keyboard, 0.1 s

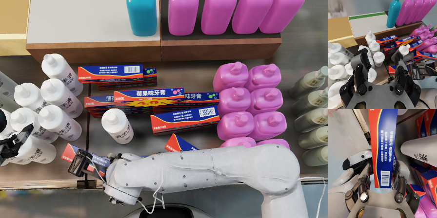R -163 954 65, -35 93 14, 38 0 92, 65. L -357 731 164, 38 40 83, 92 -10 -37, 67. Camera 1127, 0 97 26, 100 0 0

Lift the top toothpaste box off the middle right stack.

R> f3 x1 L> x1
